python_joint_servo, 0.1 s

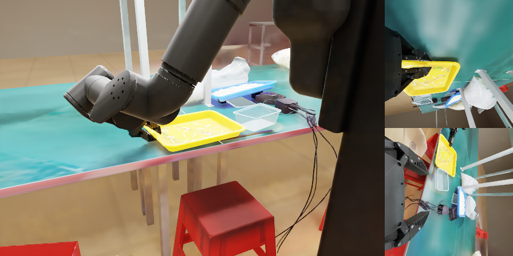R joints 63 -8 -45 -160 -30 42 30, 263 -320 213, 77 25 -58, 29 -96 -4, 108. L joints -9 32 10 -83 64 77 -13, 444 274 31, 43 -63 -64, 6 -69 72, 21. Camera -486 532 448, 85 -37 -38, -40 -92 0
right.servo_j([1.093, -0.138, -0.789, -2.791, -0.523, 0.729, 0.521])
right.gripper.move(0.108)
left.servo_j([-0.161, 0.557, 0.172, -1.452, 1.110, 1.341, -0.235])
left.gripper.move(0.021)

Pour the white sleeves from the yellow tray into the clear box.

left.servo_j([-0.158, 0.592, 0.125, -1.440, 1.181, 1.298, -0.202])
left.gripper.move(0.000)
